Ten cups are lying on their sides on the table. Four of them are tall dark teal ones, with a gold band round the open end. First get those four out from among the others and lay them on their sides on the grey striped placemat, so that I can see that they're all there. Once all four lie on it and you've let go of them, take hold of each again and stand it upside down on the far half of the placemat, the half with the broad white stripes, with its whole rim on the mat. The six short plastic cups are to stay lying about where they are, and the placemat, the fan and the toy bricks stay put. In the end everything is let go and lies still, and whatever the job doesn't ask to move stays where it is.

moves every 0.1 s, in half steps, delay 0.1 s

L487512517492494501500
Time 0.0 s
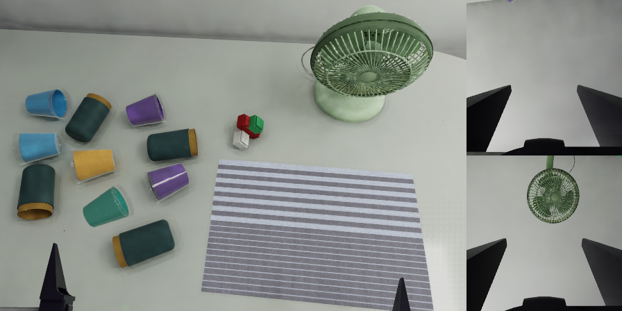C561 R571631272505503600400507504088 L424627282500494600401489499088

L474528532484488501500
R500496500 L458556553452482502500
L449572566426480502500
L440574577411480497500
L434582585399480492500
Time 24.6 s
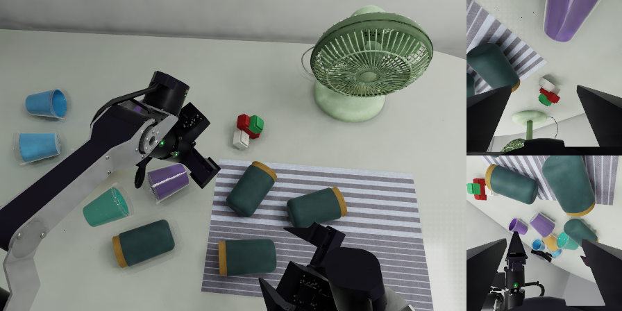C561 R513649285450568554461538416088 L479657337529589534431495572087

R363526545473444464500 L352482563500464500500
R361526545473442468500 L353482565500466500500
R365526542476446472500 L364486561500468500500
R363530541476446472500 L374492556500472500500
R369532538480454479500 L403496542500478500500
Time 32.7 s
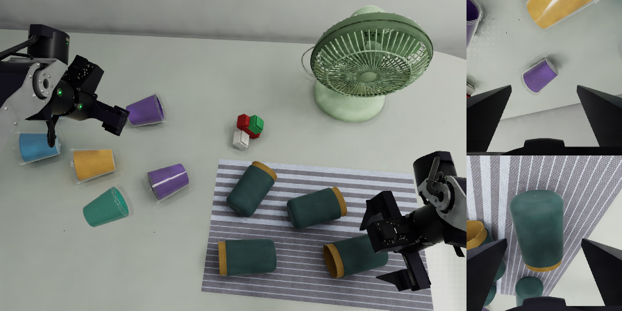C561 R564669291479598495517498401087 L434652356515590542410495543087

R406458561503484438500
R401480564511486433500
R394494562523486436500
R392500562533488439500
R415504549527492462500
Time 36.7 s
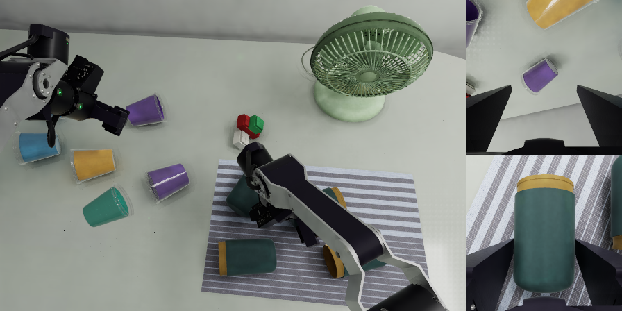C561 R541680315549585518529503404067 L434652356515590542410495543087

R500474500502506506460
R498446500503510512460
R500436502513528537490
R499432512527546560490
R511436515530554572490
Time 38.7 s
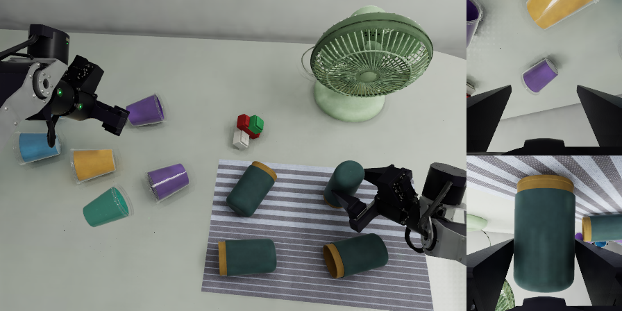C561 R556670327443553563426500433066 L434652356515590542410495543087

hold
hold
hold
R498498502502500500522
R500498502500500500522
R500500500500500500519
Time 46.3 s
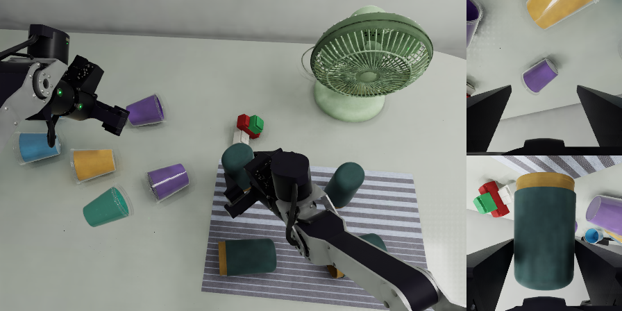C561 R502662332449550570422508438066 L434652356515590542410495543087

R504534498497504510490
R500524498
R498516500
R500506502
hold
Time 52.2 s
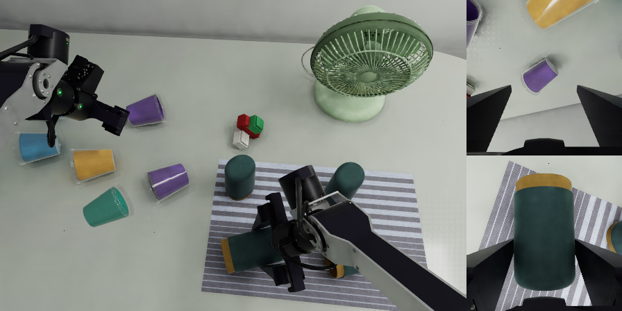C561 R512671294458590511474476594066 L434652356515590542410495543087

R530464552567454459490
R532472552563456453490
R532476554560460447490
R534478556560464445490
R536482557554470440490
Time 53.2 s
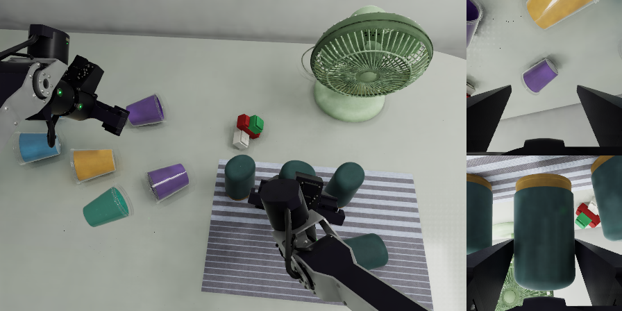C561 R530661323514558580403493522066 L434652356515590542410495543087

R507536510503500490490
R502532504
R502524500
R502520502
R500510500
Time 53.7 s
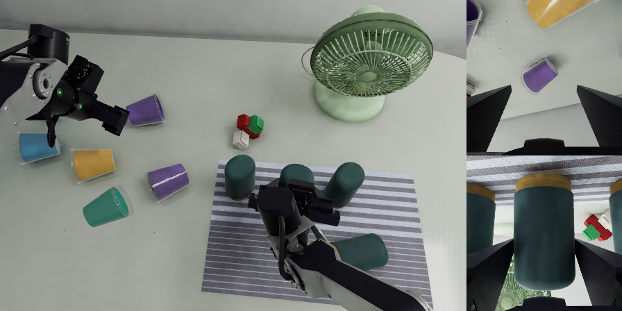C561 R531668326518554582402499522066 L434652356515590542410495543087

R500504500
hold
hold
hold
hold
R500498502502500500522
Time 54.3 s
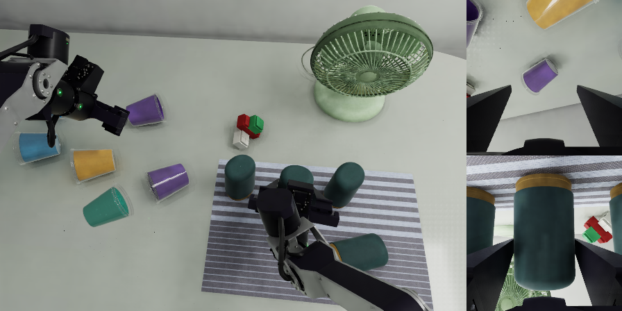C561 R531670326518554582402500522066 L434652356515590542410495543087

R500500500502500500522
R500500500500500500519
R502502498
R496486480498496500500
R491470461496494500500
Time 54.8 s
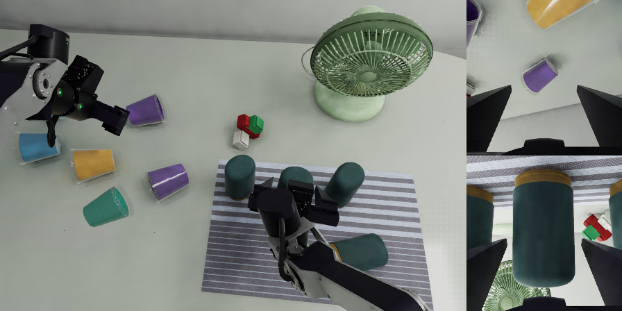C561 R531669325518554582402499521087 L434652356515590542410495543087

R494448444481490508500
R497436440465490515500
R520430442454500522500
R536434447446510526500
R559450455440524531500
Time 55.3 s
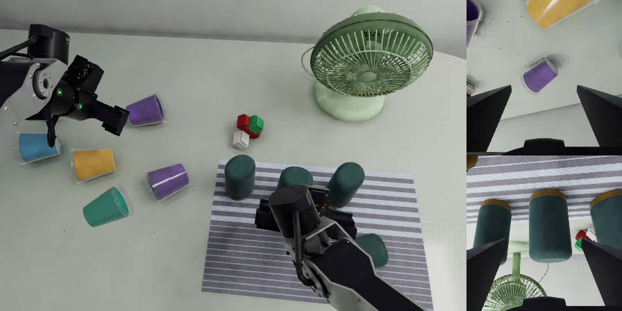C561 R533660310507578562402495517087 L434652356515590542410495543087

R571466460438536533500
R582484472441548537500
R580502476441554539500
R581512482441560541500
R577516484443564542500
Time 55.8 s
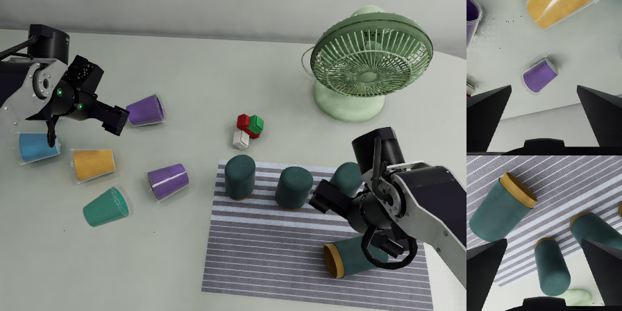C561 R550656299490599513419484557087 L434652356515590542410495543087

R575518486449568544500
R575520484451568544500
R571524485463560537500
R565526487472550528500
R541522489485530515500
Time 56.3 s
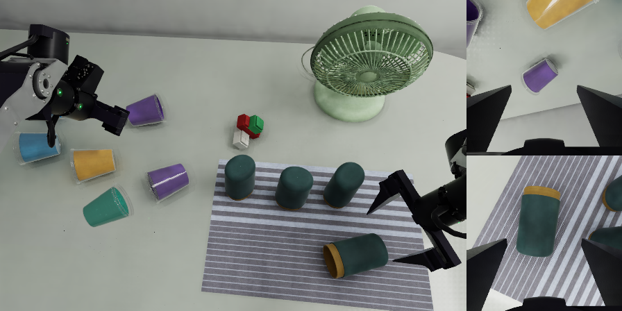C561 R568661295454588490467494594087 L434652356515590542410495543087

R521520492492514505500
R504512496
R500504498
hold
hold
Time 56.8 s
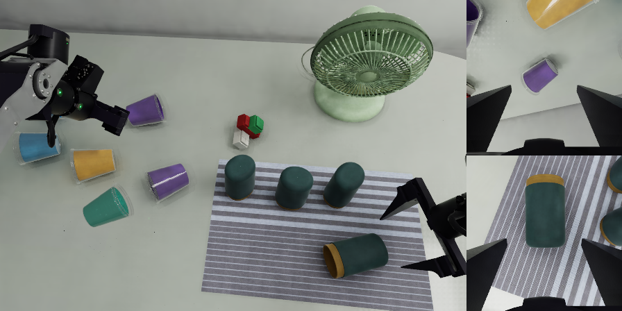C561 R572664293450586490477498597087 L434652356515590542410495543087

hold
R488518499500510500500
R478538498500518500500
R467556488500506502500
R459562487500494502500
R463558487498490500500
R469552488498490500500
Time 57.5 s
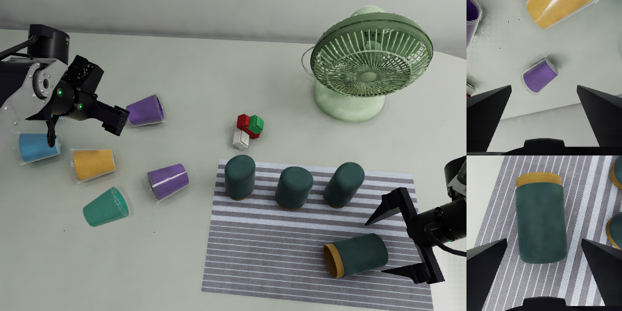C561 R567674293449586494482496598087 L434652356515590542410495543087

R479538492498494500500
R488524495
R494510496
R498504498
hold
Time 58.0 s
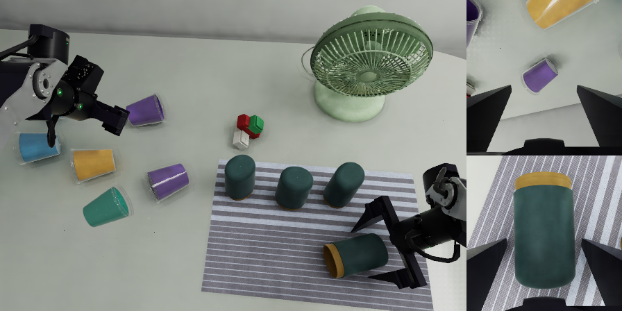C561 R563680292449586492478497598087 L434652356515590542410495543087

hold
hold
R498502500500498500460
R498502500500498500460
R498500500500500500460
R500500500500500500460
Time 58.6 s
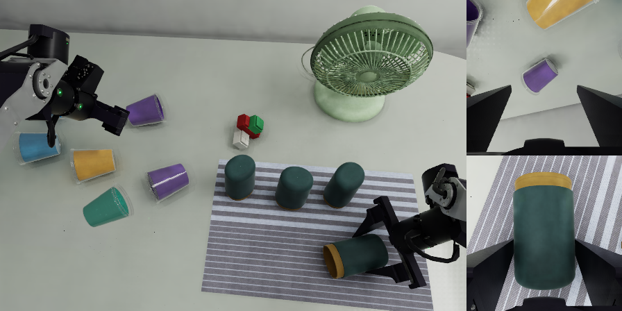C561 R563680292449586491478497597066 L434652356515590542410495543087

R500470502504496498460
R500442502508492495460
R509422513537472483490
R518414529568454471490
R527424542577450460490
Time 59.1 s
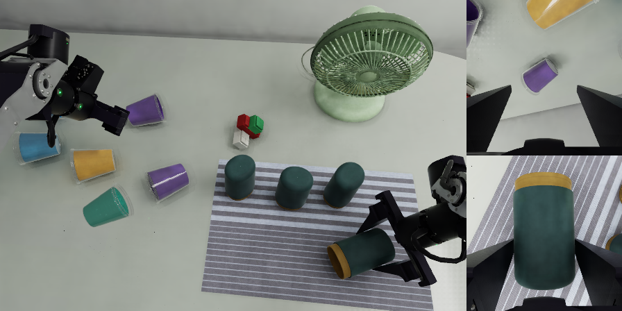C561 R564671293457590498464484592066 L434652356515590542410495543087

R535440543575452454490
R544460553572456450490
R546474555570460447490
R549486558566464441490
R548494556564470439490
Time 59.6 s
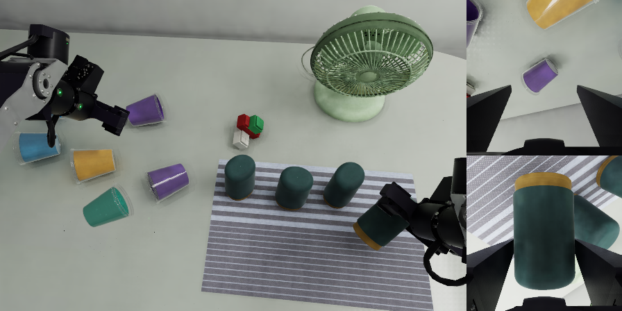C561 R575660308489587548419465546066 L434652356515590542410495543087

R546506553558478439490
R546512549554484440490
R535528537539490453490
R526548524522496468490
R513550511509498483490
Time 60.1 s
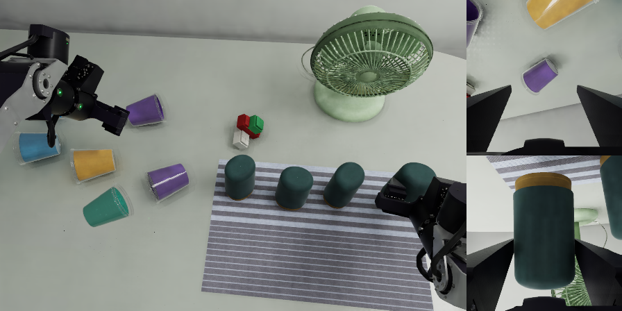C561 R586660322515555582402495521066 L434652356515590542410495543087

R506542502504500496490
R502532498
R502524500
R502512502
hold
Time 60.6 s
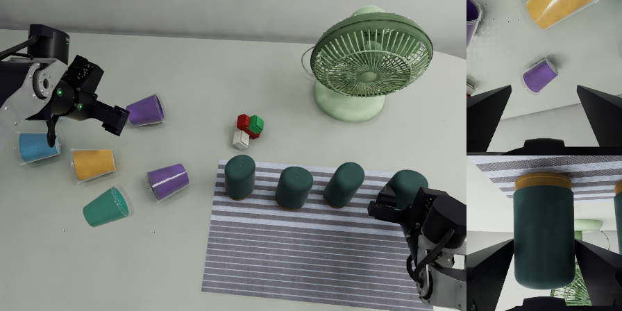C561 R587669323517552584402499520066 L434652356515590542410495543087

hold
hold
R502498500500500498522
R502498500500500500522
R502498500500500500519
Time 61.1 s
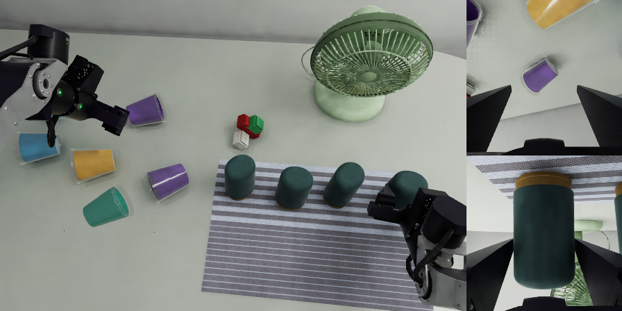C561 R587669323517552584402499520076 L434652356515590542410495543087

hold
R496484476
R491468455
R485444431
R481434415
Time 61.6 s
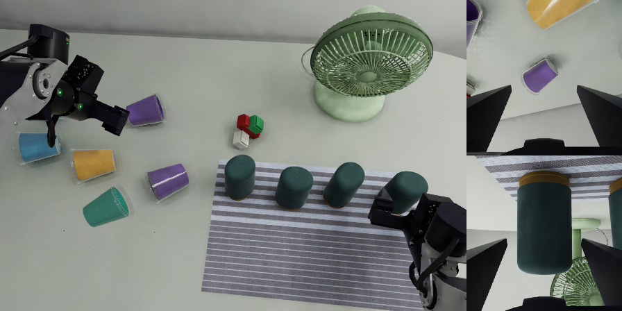C561 R586665318517552584402499520087 L434652356515590542410495543087

R484444423
R487460439500498502500
R493482466
R497496486
hold
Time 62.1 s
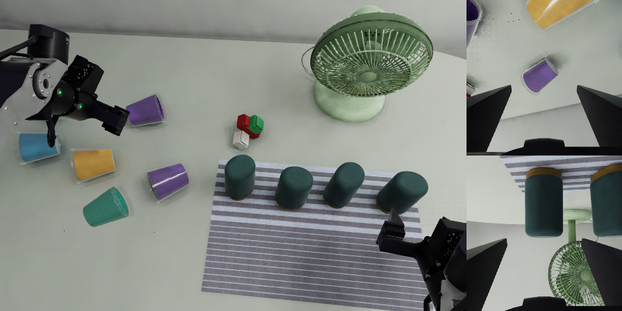C561 R583655305516552584402499519087 L434652356515590542410495543087

R498502498
R498502498
hold
hold
hold
hold
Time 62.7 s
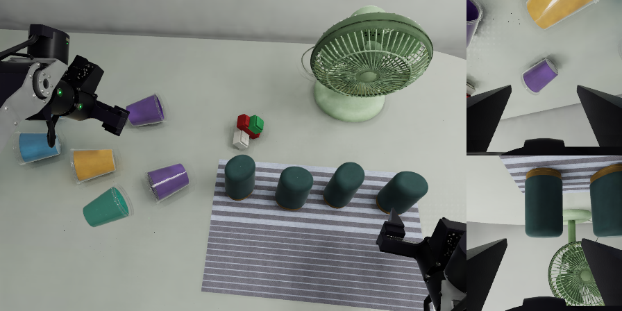C561 R583655304516552584402499519087 L434652356515590542410495543087

hold
hold
hold
hold
hold
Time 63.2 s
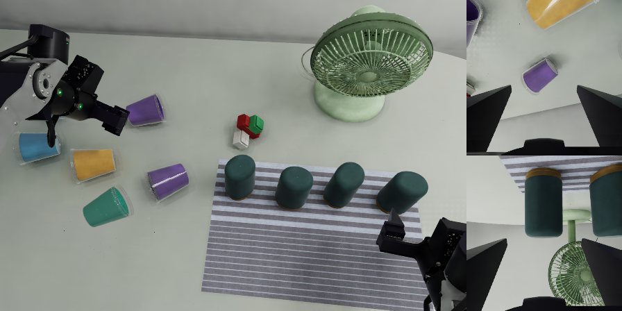C561 R583655304516552584402499519087 L434652356515590542410495543087

hold
hold
hold
hold
hold
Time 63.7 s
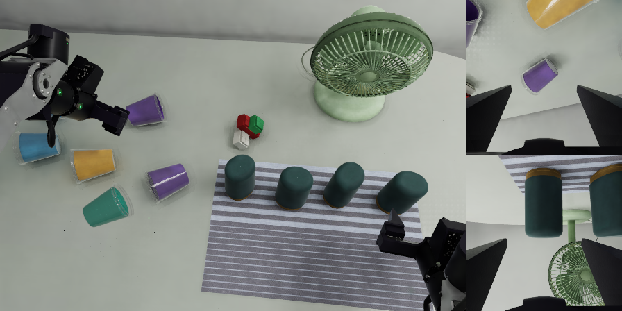C561 R583655304516552584402499519087 L434652356515590542410495543087

done
